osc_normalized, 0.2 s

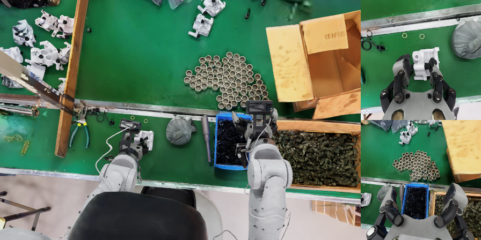R 452 -241 223, 81 13 -58, 16 -99 0, 120. L 332 130 43, 61 -3 -79, -5 -100 0, 43. Camera 216 -45 1173, 18 3 -98, 15 -99 0

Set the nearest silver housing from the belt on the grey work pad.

[0.000, 0.000, 0.000, 0.000, 0.000, 0.000, -1.00, 0.000, 0.000, 0.000, 0.000, 0.000, 0.000, -0.19]
